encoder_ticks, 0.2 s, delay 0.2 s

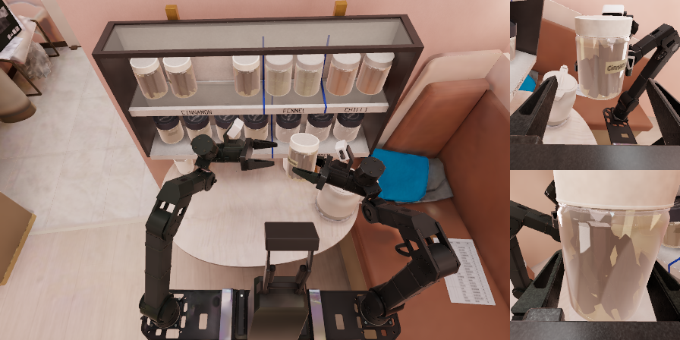R joints 19 87 -40 -57 48 25, 318 -92 629, 41 91 7, 86 -36 -37, 79. L joints -23 115 -74 -67 -71 -44, 339 -15 645, -12 -99 10, -92 14 37, 98. Camera -173 23 1320, 57 1 -82, -1 -100 -3
2259,3040,1589,1401,2596,2331,79,1782,3353,1204,1290,1240,1552,98

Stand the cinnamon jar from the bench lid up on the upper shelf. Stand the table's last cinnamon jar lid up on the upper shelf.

2259,3040,1589,1401,2596,2331,38,1698,3372,1113,1438,1314,1634,100
